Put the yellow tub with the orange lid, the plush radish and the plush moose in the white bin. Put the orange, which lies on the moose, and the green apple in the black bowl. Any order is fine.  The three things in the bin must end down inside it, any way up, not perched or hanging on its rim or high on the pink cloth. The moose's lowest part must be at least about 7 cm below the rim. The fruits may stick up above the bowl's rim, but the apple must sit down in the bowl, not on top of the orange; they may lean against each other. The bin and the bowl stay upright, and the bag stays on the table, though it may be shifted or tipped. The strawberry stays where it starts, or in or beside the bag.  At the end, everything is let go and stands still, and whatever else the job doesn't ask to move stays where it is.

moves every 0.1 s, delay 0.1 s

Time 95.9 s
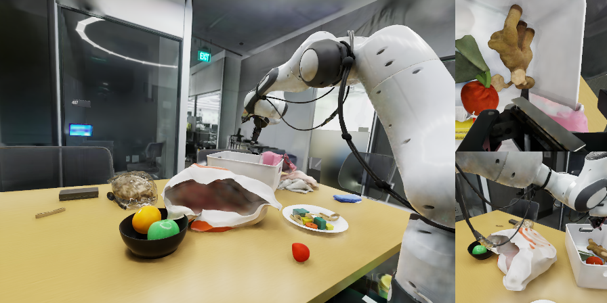C508 R536520531485580558523446581073e567457378

hold
hold
hold
hold
hold
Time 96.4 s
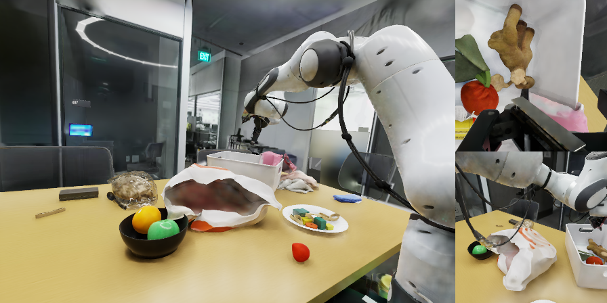C508 R537520531485580558523446581073e567457378

done
